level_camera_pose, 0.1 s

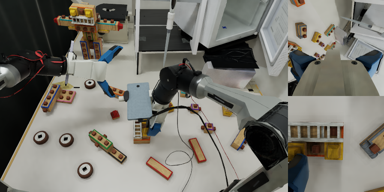R 49 632 392, -21 98 2, -5 -3 100, 16. L -65 487 540, 80 43 41, 15 -81 56, 47. Camera 705, 4 75 66, 100 -5 0
R512658348479598502495497600016 L484622385580543541515419556047

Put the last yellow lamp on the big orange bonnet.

R512660347479598501495498600000 L484622385580543541515418556048
